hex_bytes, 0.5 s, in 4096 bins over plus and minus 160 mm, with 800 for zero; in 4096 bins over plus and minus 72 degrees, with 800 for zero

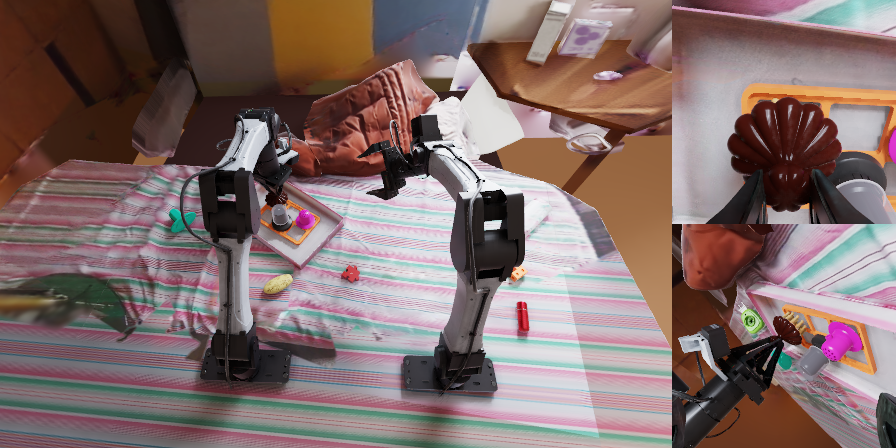R 69 669 605, -77 56 30, 24 69 -68, 93. L -188 758 629, 1 100 0, 87 0 -50, 24. Camera 842, -1 83 56, 100 2 0

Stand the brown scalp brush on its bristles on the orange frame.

7F37F57F28088017F70B28058038037FE8057FA652
